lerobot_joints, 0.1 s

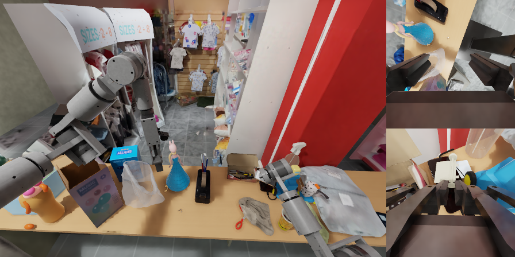R joints 117 -92 -85 -81 -28 83 47, 659 -422 46, 49 -41 -77, -58 -81 7, 11. L joints 6 87 -47 -82 -79 122 -17, 506 127 369, -7 -6 -100, -96 -27 9, 73. Torso joints 59. Base. Camera 101 1 814, 81 0 -58, 0 -100 0
{"right_j1.pos": 117.4, "right_j2.pos": -91.5, "right_j3.pos": -85.1, "right_j4.pos": -81.5, "right_j5.pos": -27.5, "right_j6.pos": 82.7, "right_j7.pos": 47.1, "right_grip.pos": 15, "left_j1.pos": 6.0, "left_j2.pos": 86.8, "left_j3.pos": -46.8, "left_j4.pos": -82.4, "left_j5.pos": -79.2, "left_j6.pos": 122.3, "left_j7.pos": -17.0, "left_grip.pos": 98, "t1.pos": 59.0, "forward.pos": 0.0, "left.pos": 0.0, "turn_left.pos": 0.0}

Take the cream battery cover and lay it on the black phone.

{"right_j1.pos": 117.2, "right_j2.pos": -91.5, "right_j3.pos": -85.2, "right_j4.pos": -80.5, "right_j5.pos": -27.5, "right_j6.pos": 81.8, "right_j7.pos": 47.6, "right_grip.pos": 0, "left_j1.pos": 6.0, "left_j2.pos": 86.8, "left_j3.pos": -46.8, "left_j4.pos": -82.4, "left_j5.pos": -79.2, "left_j6.pos": 122.3, "left_j7.pos": -17.0, "left_grip.pos": 99, "t1.pos": 59.0, "forward.pos": 0.0, "left.pos": 0.0, "turn_left.pos": 0.0}
